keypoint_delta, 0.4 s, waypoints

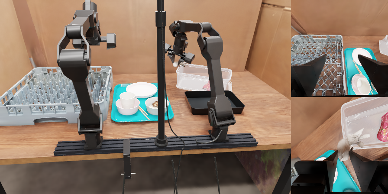R 178 386 1125, -1 91 42, 85 23 -47, 26. L -227 254 952, -5 64 77, 100 0 7, 86. Camera 556, 0 48 88, 100 0 0

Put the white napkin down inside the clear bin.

R608499534520511476479497503 L500500500505500500496500500
